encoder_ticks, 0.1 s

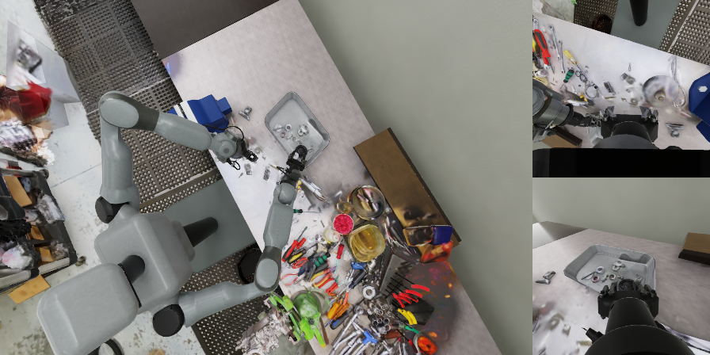R joints -159 -78 95 58 108 -11 7, 746 113 52, 60 50 -62, 60 -80 -7, 47. L joints 112 50 -61 -105 4 -12 36, 518 212 130, 28 -13 -95, -33 92 -23, 81. Camera 482 -3 1325, 4 6 -100, 88 -47 0
242,1165,3127,2705,3278,1924,2132,47,3323,2612,1355,858,2096,1908,2457,81

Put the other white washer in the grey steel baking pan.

297,1236,3138,2827,3294,1909,2179,48,3323,2612,1355,858,2096,1908,2457,82
